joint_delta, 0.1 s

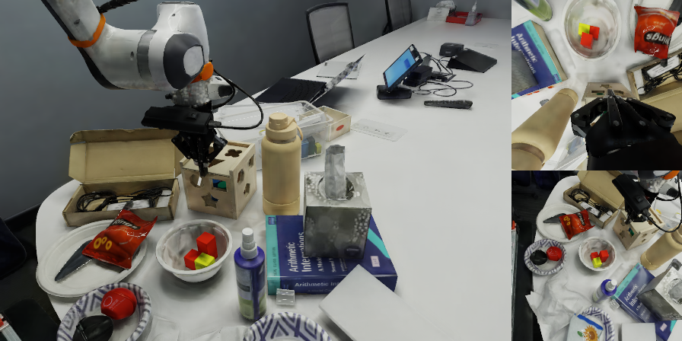R joints 12 13 8 -129 -4 143 4, 509 181 142, 0 -1 -100, -32 95 -1, 0. Camera 69 -349 558, 65 55 -53, 63 -78 -4

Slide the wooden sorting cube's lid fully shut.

R498444506535523410485540
